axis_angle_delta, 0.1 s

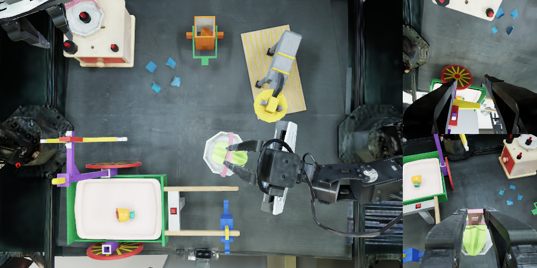R -28 -48 302, 16 85 -50, 98 -18 -1, 18. L 189 276 304, -22 -11 -97, 32 -95 3, 36. Camera -3 0 852, 3 1 -100, 0 -100 -1

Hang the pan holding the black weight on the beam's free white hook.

right position: 0.0 0.0 0.0; rotation: 0.85 0.33 0.42 0.1; gripper: 0.5
left position: 4.0 0.5 0.0; rotation: 0.35 -0.79 0.50 9.0; gripper: 3.6
